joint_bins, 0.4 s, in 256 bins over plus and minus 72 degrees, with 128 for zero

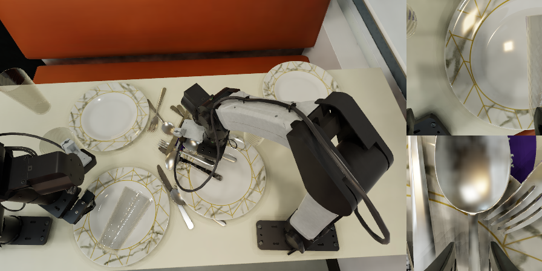R joints 43 101 61 -47 -2 -30, 223 -152 29, 2 8 -100, 96 -30 -1, 28. L joints -75 74 59 -71 -6 -47, 70 165 127, 11 -4 -99, -47 -88 -2, 98. Camera -47 -145 688, 44 2 -90, 2 -100 -2

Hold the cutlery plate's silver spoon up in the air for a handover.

128 128 128 128 128 128 72 125 150 145 125 137 125 255
